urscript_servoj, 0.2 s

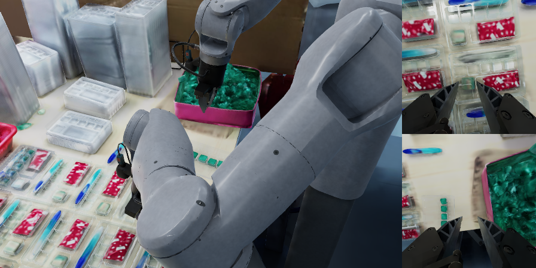R joints -11 -45 -14 -108 152 24 -68, 365 -114 107, 9 1 -100, 6 -100 -1, 30. L joints 53 -33 -19 -107 -123 30 63, 350 213 19, 18 2 -98, 8 -100 0, 36. Camera -28 677 759, 35 -68 -65, -88 -47 2
servoj([-0.1872, -0.7833, -0.2389, -1.8890, 2.6474, 0.4218, -1.1831]) # right
rq_move(156) # right
servoj([0.9188, -0.5713, -0.3342, -1.8598, -2.1459, 0.5279, 1.1077]) # left
rq_move(137) # left

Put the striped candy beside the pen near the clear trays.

rq_move(155) # right
servoj([0.9197, -0.5742, -0.3331, -1.8583, -2.1454, 0.5280, 1.1053]) # left
rq_move(146) # left
